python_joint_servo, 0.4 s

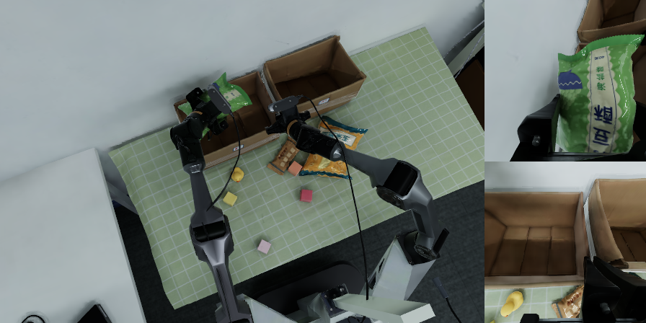R joints 34 126 -100 -39 35 57, 524 -56 155, 68 2 -73, 3 -100 0, 7. L joints -5 135 -136 -29 57 79, 599 140 238, 54 -46 -71, -84 -32 -44, 92. Camera 94 238 1312, 27 -10 -96, -37 -93 0
right.servo_j([0.601, 2.197, -1.740, -0.685, 0.613, 0.997])
right.gripper.move(0.007)
left.servo_j([-0.090, 2.362, -2.374, -0.507, 0.994, 1.385])
left.gripper.move(0.092)

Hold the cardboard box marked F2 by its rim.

right.gripper.move(0.003)
left.servo_j([-0.108, 2.663, -2.539, -0.530, 1.000, 1.565])
left.gripper.move(0.089)
